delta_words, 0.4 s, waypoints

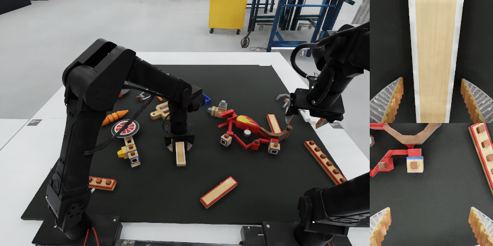R 329 364 423, 7 97 24, 96 0 -28, 70. L -25 545 495, 0 100 1, 100 -1 9, 53. Camera 566, -1 66 76, 100 1 0

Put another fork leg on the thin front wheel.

R down 1 tipaway 0 L down 2 away 1 tipaway 0
